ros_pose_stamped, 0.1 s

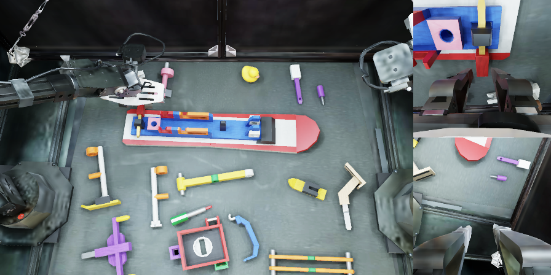R 207 -332 285, 19 10 -98, 93 29 21, 24. L 268 211 35, 27 -1 -96, 4 100 0, 27. Camera -127 -7 849, 35 5 -94, 3 -100 -4
right_pose: {position: {x: 0.2071, y: -0.3319, z: 0.2852}, orientation: {x: 0.587, y: 0.802, z: 0.098, w: 0.048}}
right_gripper: {position: 0.0239}
left_pose: {position: {x: 0.2677, y: 0.2107, z: 0.0347}, orientation: {x: 0.021, y: 0.990, z: -0.001, w: 0.137}}
left_gripper: {position: 0.0266}

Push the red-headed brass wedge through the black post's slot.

right_pose: {position: {x: 0.2071, y: -0.3320, z: 0.2851}, orientation: {x: 0.587, y: 0.802, z: 0.098, w: 0.048}}
right_gripper: {position: 0.0238}
left_pose: {position: {x: 0.2823, y: 0.2113, z: 0.0354}, orientation: {x: 0.016, y: 0.990, z: -0.003, w: 0.138}}
left_gripper: {position: 0.0237}
